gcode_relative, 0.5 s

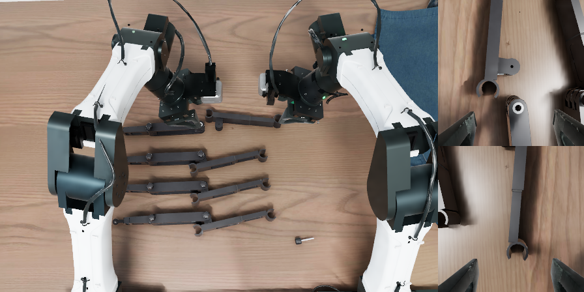R 404 -109 84, -1 46 -89, 100 -5 -3, 52. L 406 79 74, -13 -46 -88, -99 4 13, 59. Camera 30 19 907, 34 1 -94, -2 -100 -2

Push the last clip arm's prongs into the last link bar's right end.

T1 G91 G1 X-0.6 Y52.2 Z-4.5 A-3.3 B-0.1 C-1.4 S52.5
T2 G91 G1 X-6.8 Y49.2 Z-7.3 A-10.8 B0.6 C3.4 S59.4
